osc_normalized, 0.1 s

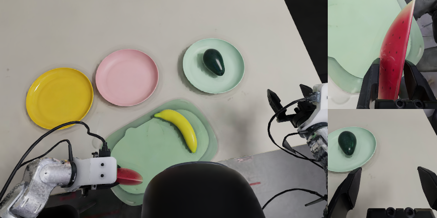R 316 -284 128, 91 10 -40, 11 -99 0, 80. L 136 146 73, -4 -60 -80, -100 5 1, 32. Camera 124 28 636, 30 -1 -95, -5 -100 0

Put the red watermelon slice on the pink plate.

[0.000, 0.000, 0.000, 0.000, 0.000, 0.000, -0.94, 0.000, 0.000, 0.000, 0.000, 0.000, 0.000, 1.00]
